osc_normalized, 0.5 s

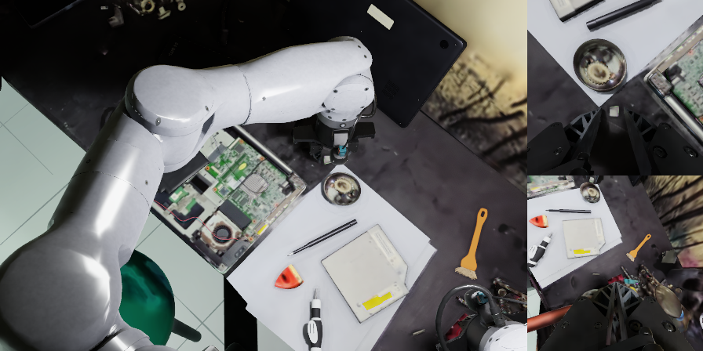R 366 -157 172, 29 20 -94, 88 -44 18, 0. L 473 192 16, -12 -13 -98, -73 68 0, 33. Camera 92 7 1102, 24 22 -95, 68 -74 0

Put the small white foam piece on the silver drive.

[0.000, 0.000, 0.000, 0.000, 0.000, 0.000, 1.00, 0.004, -0.002, -0.018, 0.000, 0.000, 0.000, 0.24]
